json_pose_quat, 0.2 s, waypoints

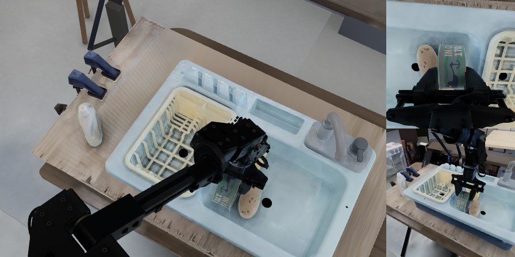R 295 -94 103, -5 3 -100, -6 100 3, 35. Camera 14 -178 840, 40 22 -89, 49 -87 0
{"arm": {"position": [0.295, -0.094, 0.103], "rotation": [0.022, 0.030, -0.999, -0.014], "gripper": 0.035}}

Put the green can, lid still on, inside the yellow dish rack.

{"arm": {"position": [0.301, -0.088, 0.162], "rotation": [0.001, 0.036, -0.999, -0.005], "gripper": 0.028}}
